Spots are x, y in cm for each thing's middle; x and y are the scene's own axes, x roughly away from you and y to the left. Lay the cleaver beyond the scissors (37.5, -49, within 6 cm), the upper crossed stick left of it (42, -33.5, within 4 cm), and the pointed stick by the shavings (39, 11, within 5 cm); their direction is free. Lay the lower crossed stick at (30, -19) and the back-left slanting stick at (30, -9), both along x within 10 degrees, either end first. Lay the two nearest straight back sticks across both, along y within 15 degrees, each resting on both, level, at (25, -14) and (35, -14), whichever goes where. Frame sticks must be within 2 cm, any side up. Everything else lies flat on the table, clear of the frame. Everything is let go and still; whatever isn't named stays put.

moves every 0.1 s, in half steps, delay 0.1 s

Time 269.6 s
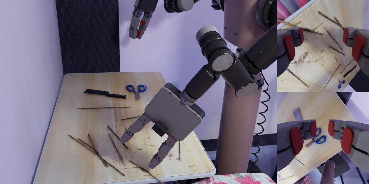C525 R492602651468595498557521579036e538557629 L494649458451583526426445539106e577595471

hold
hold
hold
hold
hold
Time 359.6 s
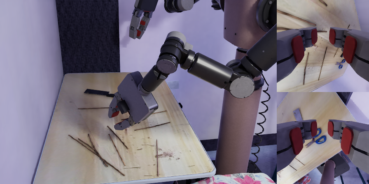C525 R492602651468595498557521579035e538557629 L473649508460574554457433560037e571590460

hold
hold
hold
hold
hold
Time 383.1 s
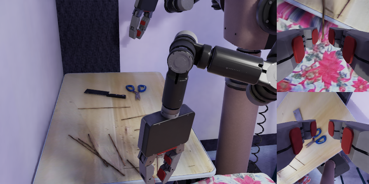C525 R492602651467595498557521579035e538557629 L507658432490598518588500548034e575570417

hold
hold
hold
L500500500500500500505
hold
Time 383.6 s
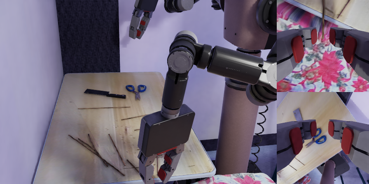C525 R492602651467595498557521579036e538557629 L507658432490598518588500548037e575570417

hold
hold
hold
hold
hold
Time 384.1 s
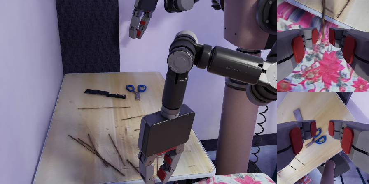C525 R492602651467595498557521579035e538557629 L507658432490598518588500548033e575570417

L500502500500500500505
hold
hold
hold
hold
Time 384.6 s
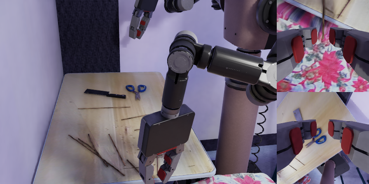C525 R492602651467595498557521579036e538557629 L507658432490598518588500548036e575570417

hold
hold
hold
hold
hold
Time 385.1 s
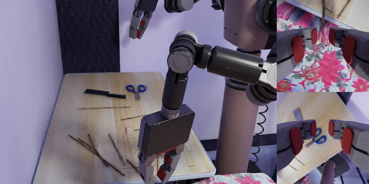C525 R492602651467595498557521579035e538557629 L507658432490598518588500548033e575570417

L500500500500500500506
hold
hold
hold
hold
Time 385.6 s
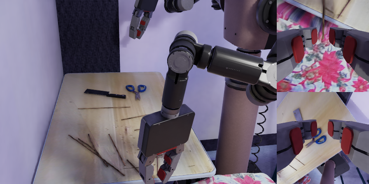C525 R492602651467595498557521579035e538557629 L507658432490598518588500548036e575570417

hold
hold
L500498500500500500505
hold
hold
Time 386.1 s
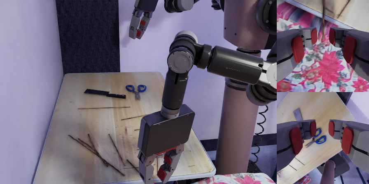C525 R492602651467595498557521579036e538557629 L507658432490598518588500548034e575570417

hold
hold
hold
hold
L500500500500500500505
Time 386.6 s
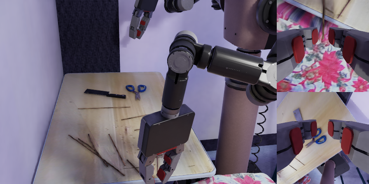C525 R492602651467595498557521579035e538557629 L507658432490598518588500548034e575570417

hold
hold
L500510500500500500494
L500518500500500500491
L500520500
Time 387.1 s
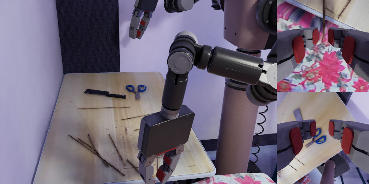C525 R492602651467595498557521579037e538557629 L507659432489598518588501548026e576570417

L500518500
L500516500
L500516500
L500514500
L500512500
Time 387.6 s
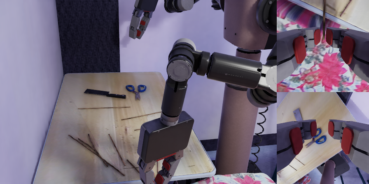C525 R492602651467595498557521579035e538557629 L506664432490598518588501548024e576572418

L500510500
L500510502502502500500
L500508502
L500508500
L500506500
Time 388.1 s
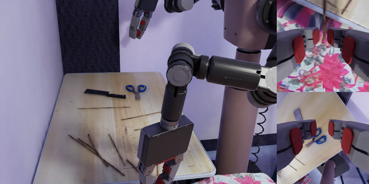C525 R492602651467595498557521579036e538557629 L506666432490598518588500547026e576573418

L500506500
L500506500
L500506500
L500506500
L500504500
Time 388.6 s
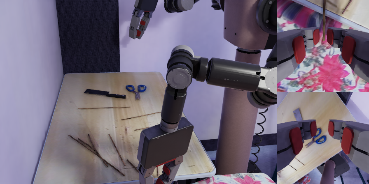C525 R492602651467595498557521579035e538557629 L506668432490598519588500547023e576573418

L500504500
L500504500
L500506500
L500506500
L500506500
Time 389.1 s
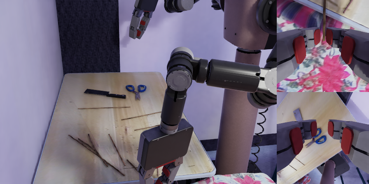C525 R492602651467595498557521579035e538557629 L506669432490598519588500547024e576574419

L500504500
L500504502
hold
hold
hold
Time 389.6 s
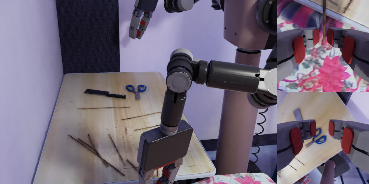C525 R492602651467595498557521579036e538557629 L506670432490598519588500547026e576574419

hold
hold
hold
hold
hold
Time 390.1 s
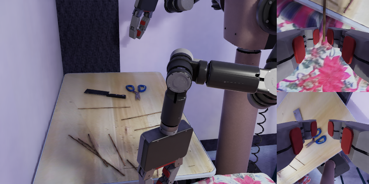C525 R492602651467595498557521579035e538557629 L506670432490598519588500547024e576574419

hold
hold
hold
hold
hold
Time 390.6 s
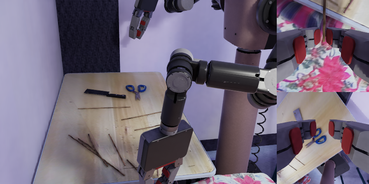C525 R492602651467595498557521579037e538557629 L506670432490598519588500547023e576574419

hold
hold
hold
hold
hold
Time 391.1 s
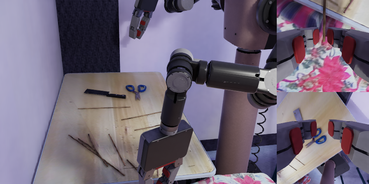C525 R492602651467595498557521579034e538557629 L506670432490598519588500547026e576574419

hold
hold
hold
hold
hold
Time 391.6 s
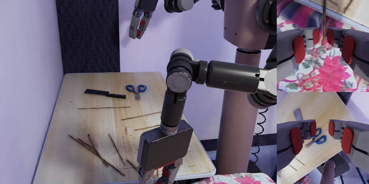C525 R492602651467595498557521579037e538557629 L506670432490598519588500547024e576574419

hold
hold
hold
hold
hold
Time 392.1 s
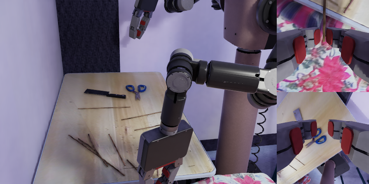C525 R492602651467595498557521579034e538557629 L506670432490598519588500547024e576574419

hold
hold
hold
hold
hold
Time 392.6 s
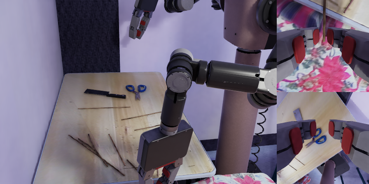C525 R492602651467595498557521579037e538557629 L506670432490598519588500547026e576574419

hold
hold
hold
hold
hold
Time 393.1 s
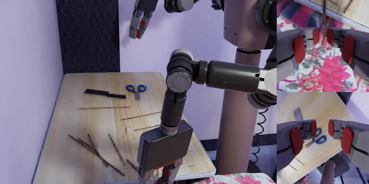C525 R492602651467595498557521579035e538557629 L506670432490598519588500547024e576574419

hold
hold
hold
hold
hold
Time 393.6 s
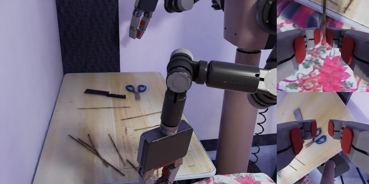C525 R492602651467595498557521579036e538557629 L506670432490598519588500547023e576574419

hold
hold
hold
hold
hold
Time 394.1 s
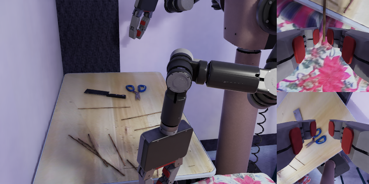C525 R492602651467595498557521579035e538557629 L506670432490598519588500547026e576574419

hold
hold
hold
hold
hold
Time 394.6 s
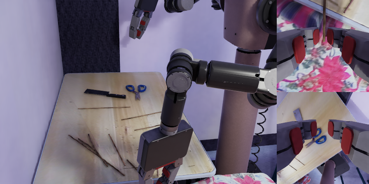C525 R492602651467595498557521579036e538557629 L506670432490598519588500547024e576574419

hold
L502500498498502500488
L502498496498502502485
hold
hold
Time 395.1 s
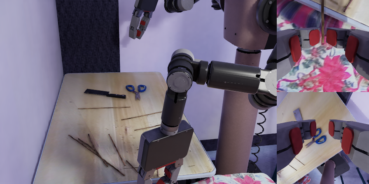C525 R492602651467595498557521579035e538557629 L507670432489598518588501547009e577575418

hold
hold
L500470500
L500440500
L498436516
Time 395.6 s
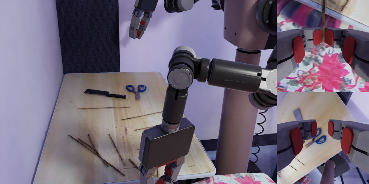C525 R492602651467595498557521579035e538557629 L507666431490598518588501547010e577574418

L502444532
L503448541
L503448541
L501470522
L497492506
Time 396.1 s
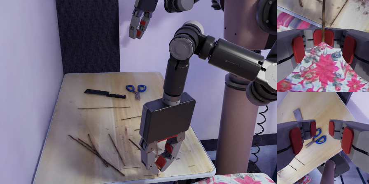C525 R492602651467595498557521579037e538557629 L508652439489598518588501547010e575570418

hold
hold
hold
hold
hold
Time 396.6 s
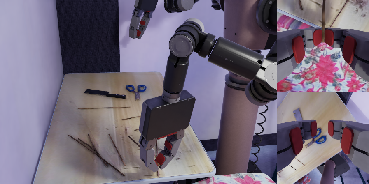C525 R492602651467595498557521579034e538557629 L508651440489598518588501547010e575570418

hold
hold
hold
hold
hold
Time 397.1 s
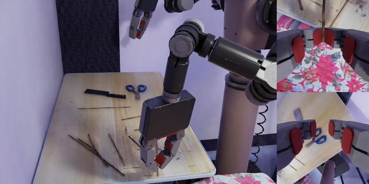C525 R492602651467595498557521579037e538557629 L508651440489598518588501547010e575570418

hold
hold
hold
hold
hold
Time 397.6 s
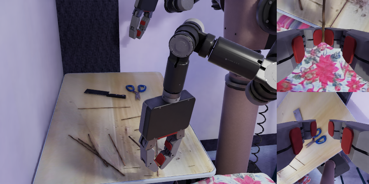C525 R492602651467595498557521579034e538557629 L508651440489598518588501547010e575570418

hold
hold
hold
hold
hold
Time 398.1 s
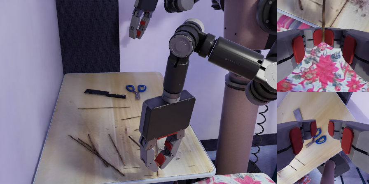C525 R492602651467595498557521579036e538557629 L508651440489598518588501547010e575570418

hold
hold
hold
hold
hold
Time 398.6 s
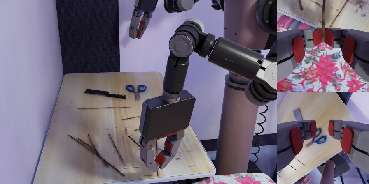C525 R492602651467595498557521579035e538557629 L508651440489598518588501547010e575570418

hold
hold
hold
hold
hold
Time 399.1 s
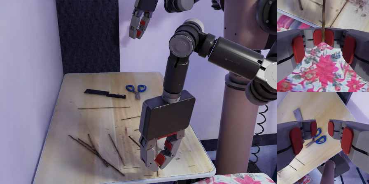C525 R492602651467595498557521579036e538557629 L508651440489598518588501547010e575570418

hold
hold
hold
hold
hold
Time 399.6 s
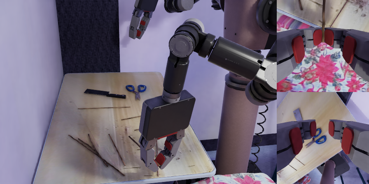C525 R492602651467595498557521579035e538557629 L508651440489598518588501547010e575570418

hold
hold
hold
hold
hold
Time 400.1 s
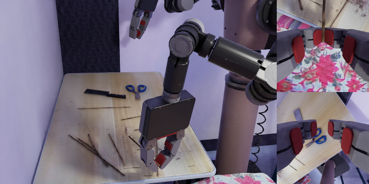C525 R492602651467595498557521579035e538557629 L508651440489598518588501547010e575570418

hold
hold
L502504516500502498500e493500507
L505514559503502492500e479504526
L508524614505504489500e461508552
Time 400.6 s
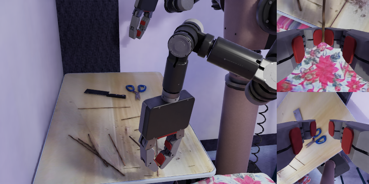C525 R492602651467595498557521579035e538557629 L508652443491598518589500546010e573570420

L517530659504508484500e452510575
L529528689502510482500e446506596
L537516702498512486500e448500610
L544506699495512489500e455494619
L548494685493514493500e465486623
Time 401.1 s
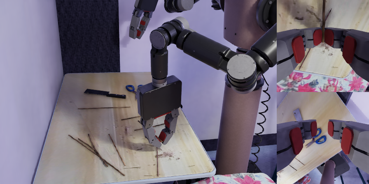C525 R492602651467595498557521579035e538557629 L515659488506598519591486540010e561571442

L547486661490512499500e476478616
L540482632492510503500e486476599
L530484596494508503500e495478576
L517488555496504503500e498484548
L505494521e500494518
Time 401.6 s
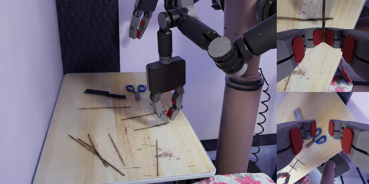C525 R492602651467595498557521579035e538557629 L525655523508599512593489534010e556567467

L501500504
hold
hold
hold
hold
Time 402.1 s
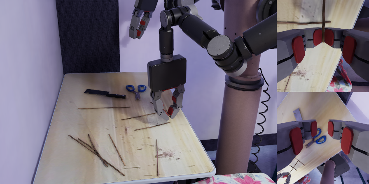C525 R492602651467595498557521579035e538557629 L525655525507599512594489533010e556567469

hold
hold
hold
hold
hold
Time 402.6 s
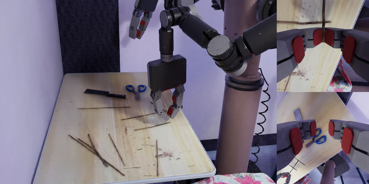C525 R492602651467595498557521579035e538557629 L525655524507599512594489534010e556567468

hold
hold
hold
hold
hold
